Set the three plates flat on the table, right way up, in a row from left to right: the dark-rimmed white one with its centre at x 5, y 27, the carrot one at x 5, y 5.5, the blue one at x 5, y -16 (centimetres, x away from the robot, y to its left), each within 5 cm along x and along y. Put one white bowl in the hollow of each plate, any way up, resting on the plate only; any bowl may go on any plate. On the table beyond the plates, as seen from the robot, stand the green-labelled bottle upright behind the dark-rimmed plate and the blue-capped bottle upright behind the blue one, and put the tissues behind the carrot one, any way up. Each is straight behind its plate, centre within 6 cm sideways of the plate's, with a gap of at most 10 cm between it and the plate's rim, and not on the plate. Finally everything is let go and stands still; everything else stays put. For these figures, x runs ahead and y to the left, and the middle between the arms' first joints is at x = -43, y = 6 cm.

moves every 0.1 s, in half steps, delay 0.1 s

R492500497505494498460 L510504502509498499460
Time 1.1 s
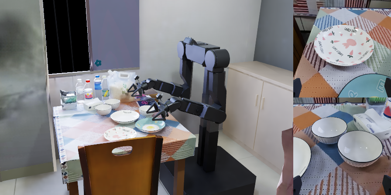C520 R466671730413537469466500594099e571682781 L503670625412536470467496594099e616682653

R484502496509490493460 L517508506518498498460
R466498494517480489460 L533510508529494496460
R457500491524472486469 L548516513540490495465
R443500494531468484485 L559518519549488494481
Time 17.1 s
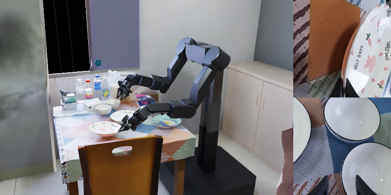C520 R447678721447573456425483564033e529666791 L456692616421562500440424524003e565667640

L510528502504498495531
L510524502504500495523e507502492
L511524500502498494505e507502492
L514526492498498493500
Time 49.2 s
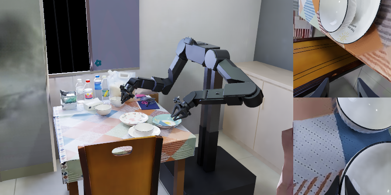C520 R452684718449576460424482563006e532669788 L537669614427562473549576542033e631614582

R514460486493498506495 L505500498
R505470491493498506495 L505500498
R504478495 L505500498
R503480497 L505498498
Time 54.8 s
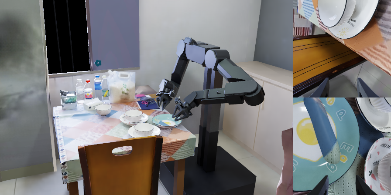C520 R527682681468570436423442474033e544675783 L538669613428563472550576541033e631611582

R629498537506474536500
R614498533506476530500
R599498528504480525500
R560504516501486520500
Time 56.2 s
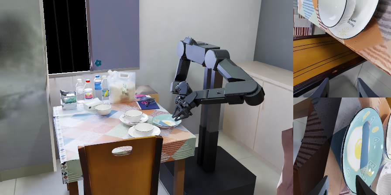C520 R553687684462564434449425457033e553677788 L538669613428563472550576541033e631611582

R496498501
hold
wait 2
R494508493
R490518488
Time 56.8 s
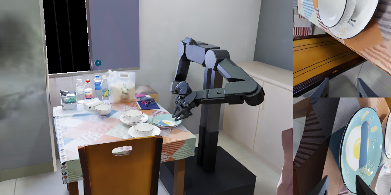C520 R553687684461563433450425458033e552677788 L538669613428563472550576541033e631611582

R483532477
R482538468
R483536466
R485532471
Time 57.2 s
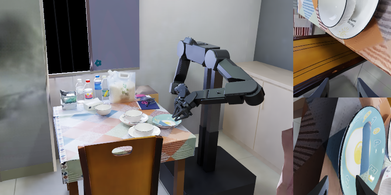C520 R549692679461563433450424458033e551677785 L538669613428563472550576541033e631611582

R492524482
R494516487
R499510491500500500468
R500506494500500500468
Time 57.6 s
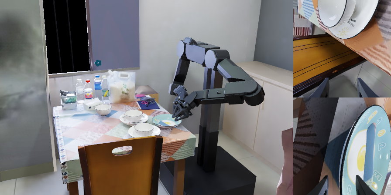C520 R547696676461563433450424458026e550678783 L538669613428563472550576541033e631611582

R505502498501500498482
R505500498
R506498496
R506498496
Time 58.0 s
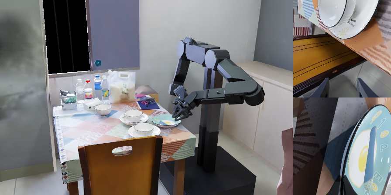C520 R547696676461563433450424458003e549678782 L538669613428563472550576541033e631611582

R506488500
R508480507
R498460512
R487442512
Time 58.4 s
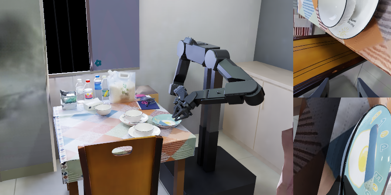C520 R548696677462566435450426455003e549678782 L538669613428563472550576541033e631611582

R465420513491500501498
R445406512490502505498
R441402510489504507498
R449410511492502505498
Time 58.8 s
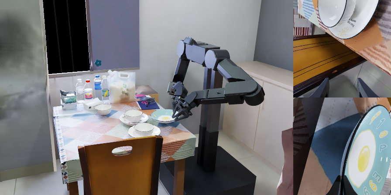C520 R543686679463566435449427455003e546677782 L538669613428563472550576541033e631611582

R464430510492500504498
R469438504492502505498
R484458503492502504498
R492468497490500503498
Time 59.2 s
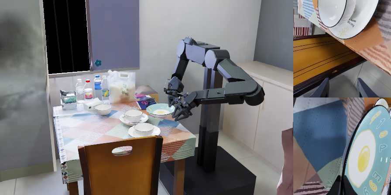C520 R537677681462566435450426455003e541675781 L538669613428563472550576541033e631611582

R501474498493500502498
R498476499493500502498
R499474497493500502498
R498476499493500502498
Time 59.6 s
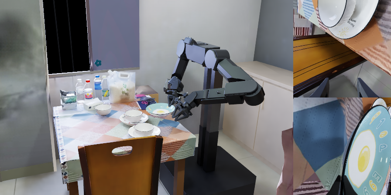C520 R537677681462566435450426455003e541675781 L538669613428563472550576541033e631611582

R499480497
R498488499
R498494499
hold
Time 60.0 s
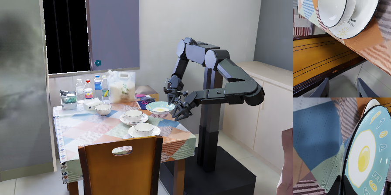C520 R536674681461563433450425457003e541675781 L538669613428563472550576541033e631611582

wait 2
R485496512500508500498
R472492524500514500498
R447488547500526500498
R434490565503534499498
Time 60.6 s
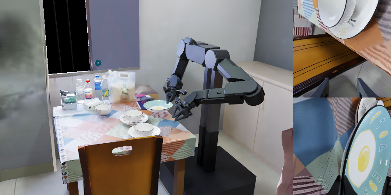C520 R532671683457562435447424462003e541675782 L538669613428563472550576541033e631611582

R408494588504544499498
R401498596504548499498
R395514602506550500498
R400528600506548500498e536494552
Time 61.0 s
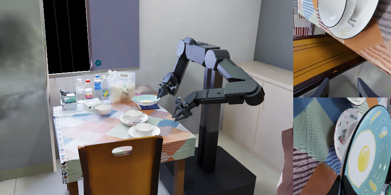C520 R514668697439562451438424482003e543674789 L538669613428563472550576541033e631611582

R400552600509550499498e546498544
R398570599508554496498
R408586583510544495498
R407588579512540496498
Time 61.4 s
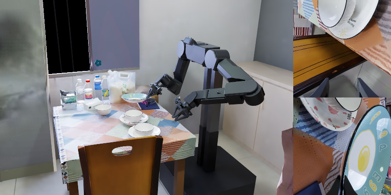C520 R495673713426561472435424505003e550674795 L538669613428563472550576541033e631611582

R426592550513524494498
R442594526512512496498
R464580510510504497498
R478564509510502497498
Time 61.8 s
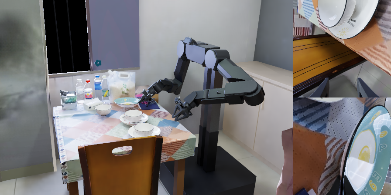C520 R481688720423562485436424514003e551674796 L538669613428563472550576541033e631611582

R490552503506500496498
R496548505505500498498
R500534506507500498532
R505528508508500496532
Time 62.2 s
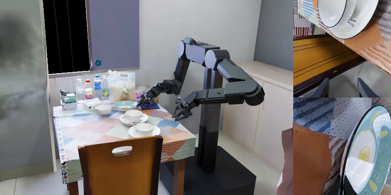C520 R479693719423562485436424514007e551674796 L538669613428563472550576541033e631611582

R506524507508500496523
R506524507508500496505
R504524506505498498500
R504524506505498498500
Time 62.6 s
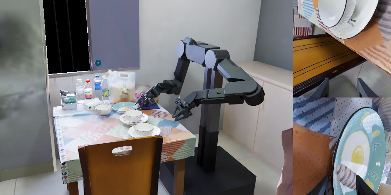C520 R479693719423562485437424514033e551674795 L538669613428563472550576541033e631611582

R505524510508500496500
R503518510506500496500
R502510507
R501506504
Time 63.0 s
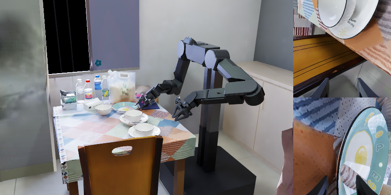C520 R479694719423563486436424512033e551674795 L538669613428563472550576541033e631611582

R501504504
R499502504
hold
R499502504
R499502504
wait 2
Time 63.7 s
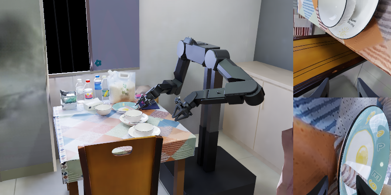C520 R479695719424563486435425512033e551674796 L538669613428563472550576541033e631611582

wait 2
R514490503
R528480506
R537462497496500501500
R539450487492498499500
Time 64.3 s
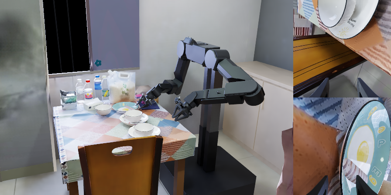C520 R483694721424564489435425511033e551674796 L538669613428563472550576541033e631611582

R514442462483498494500
R495438445476502489500
R453430432466506488500
R430426423459506483500
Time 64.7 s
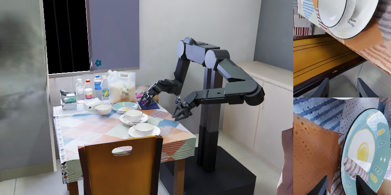C520 R484687716430569483428432517033e550674793 L538669613428563472550576541033e631611582

R399446444463508478500
R381462452463508474500
R371474463463510472500
R371478462463510472500
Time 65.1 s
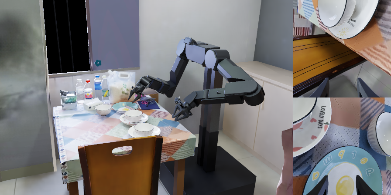C520 R465677705441573466420452535033e535672780 L538669613428563472550576541033e631611582

R383486464466510471500
R392488463468508471500
R421504467476504478500
R442520472485504484500
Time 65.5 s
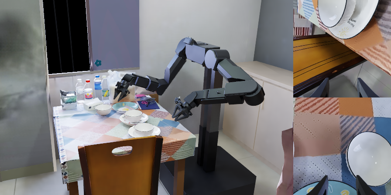C520 R442672700451573453416474547033e520665772 L538669613428563472550576541033e631611582

R473534475491500488500
R492544476495498492500
R502526477
R507510481
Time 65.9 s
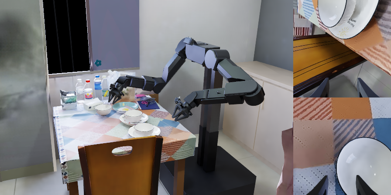C520 R435678699455573449415482550033e516662770 L538669613428563472550576541033e631611582

R508498479
R508498479
R506496483
R503498492
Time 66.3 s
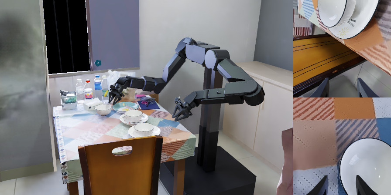C520 R436679697456573448415483549033e516662769 L538669613428563472550576541033e631611582

hold
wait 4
R496510494
R493522491
R491544490
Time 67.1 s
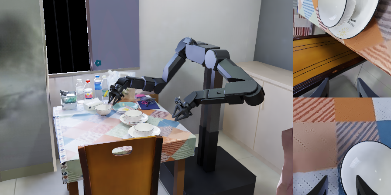C520 R435679696455572448415482549033e516662768 L538669613428563472550576541033e631611582

R488556493
R488558498
R490550498
R492536497
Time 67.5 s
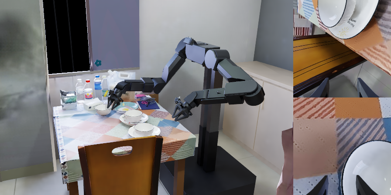C520 R433689694455572447414482549033e515661767 L538669613428563472550576541033e631611582

R494524498
R496514499501502498467
R497506501500502500467
R500504500500500500481
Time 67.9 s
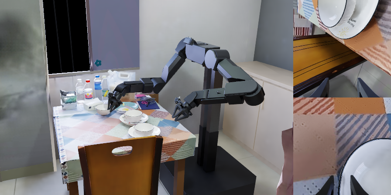C520 R432691694455573448415483549013e514661766 L538669613428563472550576541033e631611582

R504508501501500498494
R501506503501500498494
R501506503501500498494
R499490504
R498476506
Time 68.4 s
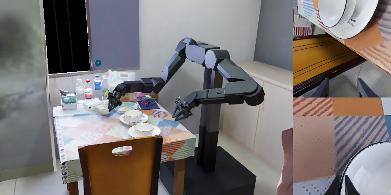C520 R431691694455573448415482549007e514660766 L538669613428563472550576541033e631611582

R483448511
R470422512
R458412515495502507494
R457414514495502509494
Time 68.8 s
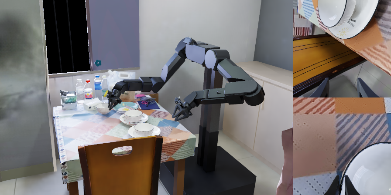C520 R430685694458575450414484548007e511658765 L538669613428563472550576541033e631611582

R470444517495502507495
R480468520496504505495
R486478520
R487480519
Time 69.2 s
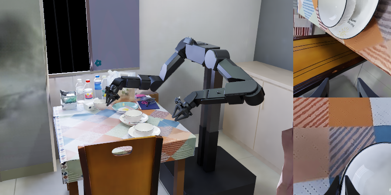C520 R428680694457575449414483548007e509656765 L538669613428563472550576541033e631611582

R487478519
R487480519
R488482515
R493486506
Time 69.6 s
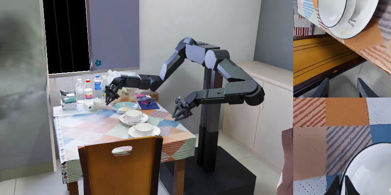C520 R427679696456574449414483549007e509656766 L538669613428563472550576541033e631611582

R498490499
R498492499
R498496499
hold
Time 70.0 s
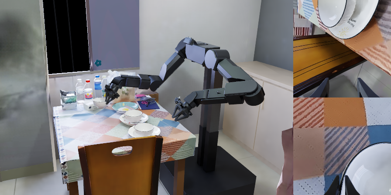C520 R427678696456573449415483549006e509656766 L538669613428563472550576541033e631611582

hold
R512496507
R526496511
R551496523
R571504532
R591502542
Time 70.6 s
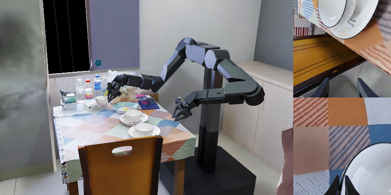C520 R433675698456573448414483549006e514660769 L538669613428563472550576541033e631611582

R601492545
R607484545
R607488545
R593506538
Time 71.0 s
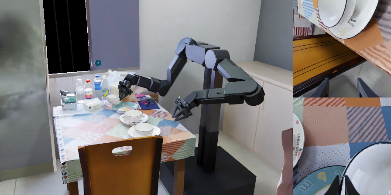C520 R452675707456574448414484549006e529670776 L538669613428563472550576541033e631611582

R578524533
R558544523e559514543
R544552518e549508539
R531552515506498500495
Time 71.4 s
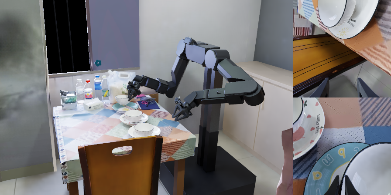C520 R466679713455572447415484550006e542675783 L538669613428563472550576541033e631611582

R523544502
R513538498
R509540499
R510538502504500495528
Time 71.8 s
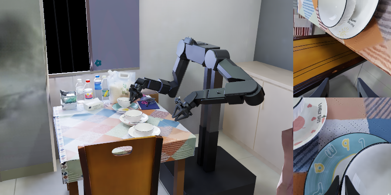C520 R467683714453571447415482550006e546676787 L538669613428563472550576541033e631611582

R512534502505500493528
R510528502505498493522
R510528502505498493500
R508528501504500495500
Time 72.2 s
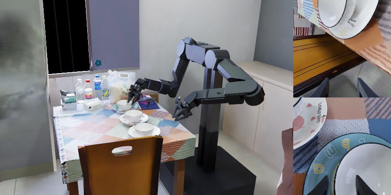C520 R467684714453571447415481550033e546676787 L538669613428563472550576541033e631611582

R509530503504500495500
R510526502504500495500
R506518502
R503506499
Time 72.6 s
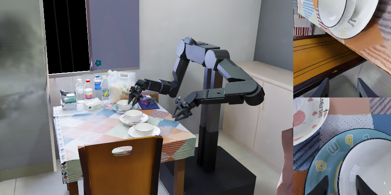C520 R469687714455572448415482549033e547676787 L538669613428563472550576541033e631611582

hold
hold
R506486502
R509470503
R509444505497502503500
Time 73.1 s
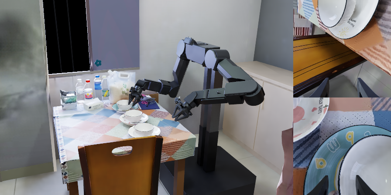C520 R469688715456574450415483549033e547676787 L538669613428563472550576541033e631611582

R506422507493504506500
R485422512492518510514
R466430517493530514514
R451430518492540516508
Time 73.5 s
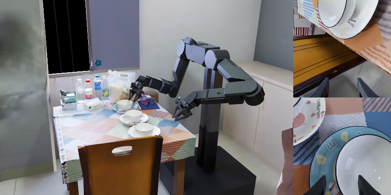C520 R469680718451574454419482557042e547676786 L538669613428563472550576541033e631611582

R443422511487546519500e489510443
R431416513484552520500e480508431
R429420519486554520500
R429422514484556520500
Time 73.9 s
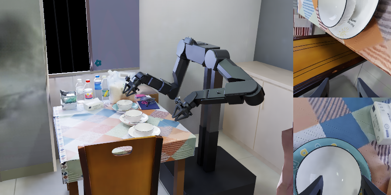C520 R456669725429566474448476582046e545677776 L538669613428563472550576541033e631611582

R431432515485554518500
R428444516486554514500
R427450518487556512500
R427450514487554512500
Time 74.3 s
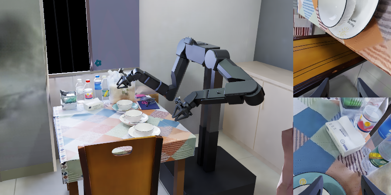C520 R442655732416554505491477597046e538676760 L538669613428563472550576541033e631611582

R428454512487552512500e430456430
R429460514487554512500e424446440
R430460517491554512500
R444466503490548509500
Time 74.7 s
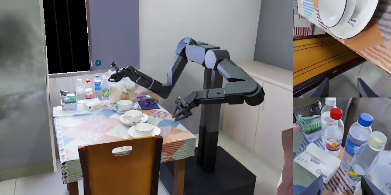C520 R426642740420542542540487591046e524666745 L538669613428563472550576541033e631611582

R458474504489548507500
R482492508490540503500e449448477
R499500504491530501500e462464494
R514496509501524504500
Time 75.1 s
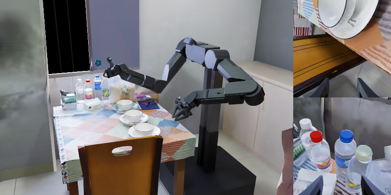C520 R423637742432542560565496576046e514656737 L538669613428563472550576541033e631611582

R523502519499524504500
R518506521494520504500
R511512523492518504500
R497514520496510501500
